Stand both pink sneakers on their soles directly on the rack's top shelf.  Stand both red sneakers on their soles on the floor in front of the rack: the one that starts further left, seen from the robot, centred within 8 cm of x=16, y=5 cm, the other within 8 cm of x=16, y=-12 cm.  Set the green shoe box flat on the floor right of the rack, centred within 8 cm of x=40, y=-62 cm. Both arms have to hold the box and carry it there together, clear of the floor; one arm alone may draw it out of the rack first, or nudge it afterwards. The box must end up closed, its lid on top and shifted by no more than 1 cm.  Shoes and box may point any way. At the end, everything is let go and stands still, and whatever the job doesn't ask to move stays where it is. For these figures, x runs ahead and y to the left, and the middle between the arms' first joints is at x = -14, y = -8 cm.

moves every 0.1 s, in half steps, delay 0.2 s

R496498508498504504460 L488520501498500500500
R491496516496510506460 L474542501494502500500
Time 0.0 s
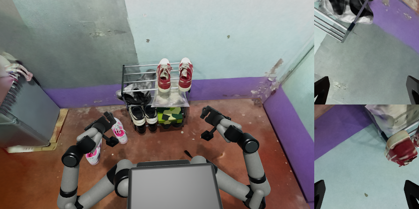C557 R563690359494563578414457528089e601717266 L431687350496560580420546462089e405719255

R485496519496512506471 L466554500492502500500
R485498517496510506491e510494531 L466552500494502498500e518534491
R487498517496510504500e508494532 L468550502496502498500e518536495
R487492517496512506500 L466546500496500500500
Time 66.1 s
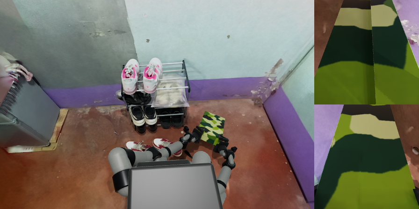C557 R606812371498548588477585453081e564758266 L580813384569550552525416548081e488742319

R498506498e492504508 L498506496e502494506
R498504498 L498506496
R500504498 L500506496
R500504498 L500506496
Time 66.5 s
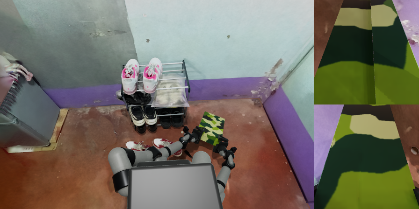C557 R606813371499548588476585453081e563759267 L580813384569550552525416548081e488741319

R498504498 L498504496
R498504496
R498504498
R498504498
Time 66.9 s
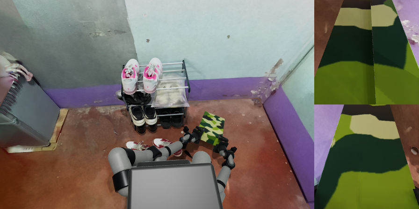C557 R606813371498548588477585453081e563759267 L580813385569550552525416548081e488740320

hold
L500502498500500502514
L500502500500500502510
L502498500500500500509
hold
L502498502
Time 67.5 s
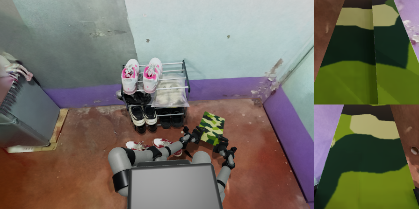C557 R606813371498548588477585453081e563759267 L580814384569551552525416549088e487741319

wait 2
L479486485
L458470468
L442472457
R504502496 L457490476
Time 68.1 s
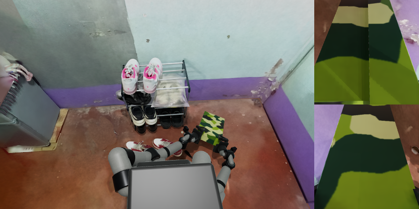C557 R606812371497548588476585453081e563759267 L578809381569550552525416548090e482745316

R500496492504502498490 L461486476
R499490488508502496490 L455468470e430508493
R499488488508502498490 L463474474e440498505
R504494496510506495490e474508499 L457480484
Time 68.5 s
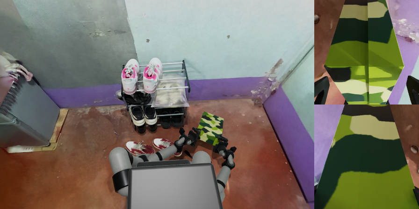C557 R605813370498547588478586453080e562759267 L571802375570549552523416548090e469751310

R508500504516510493490e468510506 L454458490
R509508516520516493490 L465440480
R513514525520518491490 L469446478e440464537
R516518537520522491490 L470452493e452458544
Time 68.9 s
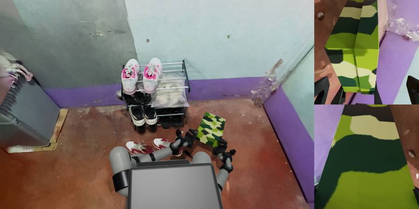C557 R606816368505542590479589460080e558760266 L564795370569550552524416549090e457750311

R518518543522522491490 L476452507
R522522547521522489490 L488460505
R524526549521522487490 L492474498
R523528553517520487490 L494490498
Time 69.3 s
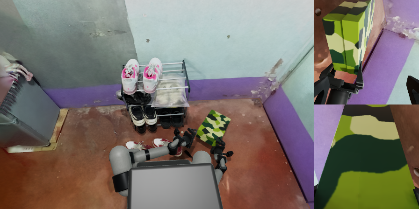C557 R608824373521532592480594472081e555762273 L560786369569550552524416548090e450745316

R521528553515518489490 L494492502
R518526543512514491490 L498494502e495486514
R516524535510512493490 Le497488514
R513520523508506494490 L500494506
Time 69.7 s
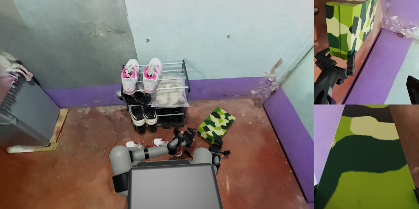C557 R612833381534522591484597483081e556762284 L559785367569551551525417549090e449743318

R511516513504504494490 L500494506
R512506507500502496514 L500496504
R500500500500500500510 L500500500500500500500
R500500500500500500509 L500500500
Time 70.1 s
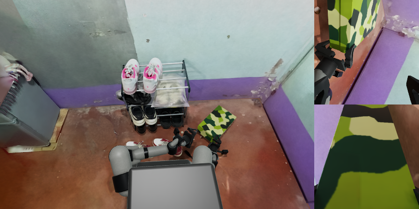C557 R611837383537518591486598487081e558761291 L559785367569551551525416549090e449742319

R506494496
R504502496
R506494502
R506494502
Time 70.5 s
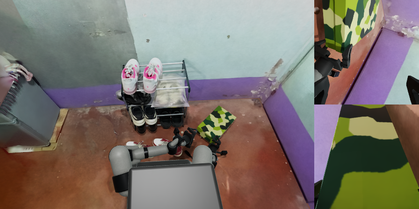C557 R610838382537519591485598485089e558760293 L559785367569551551525416549090e449742319

R500502490
R495510478
R492522468
R488532461
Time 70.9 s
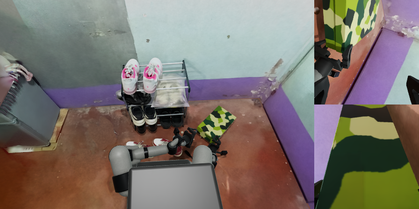C557 R610837382537517591486598487089e558760292 L559785368569551551525416549090e449742319

R488532461496500502500
R492526468494500502500
R492522470492500504500
R490522469490500503500
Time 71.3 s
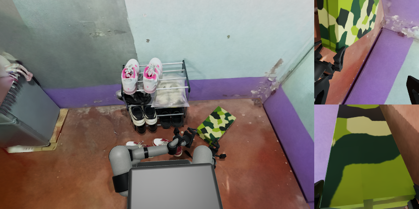C557 R608843376537519591485598486089e557761290 L559785368569551551525416549090e449742319

R488516465484500507500
R486510463478500509500
R484486451478502509500
R479468443480502509500
